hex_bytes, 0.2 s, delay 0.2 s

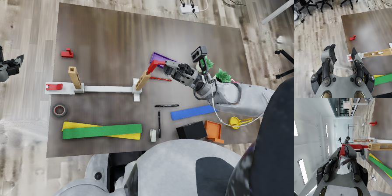R 215 528 275, -90 -1 45, -1 100 0, 11. L -300 605 275, 10 56 82, 99 0 -12, 47. Camera 875, 25 94 25, 97 -26 0

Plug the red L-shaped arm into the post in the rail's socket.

7F7848804800800800FFF8008008008008008009C5
